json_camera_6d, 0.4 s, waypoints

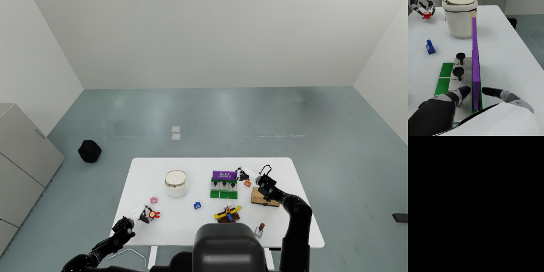R 189 250 1209, -86 28 43, 10 -73 68, 17, tips -25 138 199, -32 173 214, -39 127 163, -60 130 156, -81 134 150. L -303 459 1126, 73 34 60, -35 -56 75, 40, tips 28 109 189, 30 185 200, 37 127 148, 58 132 141, 79 136 135. Camera 1126, -3 -68 -73
{"right": {"position": [0.189, 0.250, 1.209], "rotation": [-0.504, -0.625, -0.597, 0.102, -0.729, 0.677], "gripper": 0.017, "thumb": [-0.025, 0.138, 0.199], "index": [-0.032, 0.173, 0.214], "middle": [-0.039, 0.127, 0.163], "ring": [-0.060, 0.130, 0.156], "little": [-0.081, 0.134, 0.150]}, "left": {"position": [-0.303, 0.459, 1.126], "rotation": [-0.587, 0.755, 0.294, -0.351, -0.564, 0.747], "gripper": 0.040, "thumb": [0.028, 0.109, 0.189], "index": [0.030, 0.185, 0.200], "middle": [0.037, 0.127, 0.148], "ring": [0.058, 0.132, 0.141], "little": [0.079, 0.136, 0.135]}}

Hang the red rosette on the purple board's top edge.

{"right": {"position": [0.189, 0.250, 1.209], "rotation": [-0.504, -0.625, -0.596, 0.101, -0.728, 0.678], "gripper": 0.021, "thumb": [-0.025, 0.139, 0.199], "index": [-0.032, 0.173, 0.214], "middle": [-0.039, 0.127, 0.163], "ring": [-0.060, 0.130, 0.156], "little": [-0.081, 0.134, 0.150]}, "left": {"position": [-0.304, 0.447, 1.114], "rotation": [-0.589, 0.753, 0.294, -0.351, -0.566, 0.746], "gripper": 0.000, "thumb": [0.028, 0.109, 0.189], "index": [0.030, 0.185, 0.200], "middle": [0.037, 0.127, 0.148], "ring": [0.058, 0.132, 0.141], "little": [0.079, 0.136, 0.135]}}
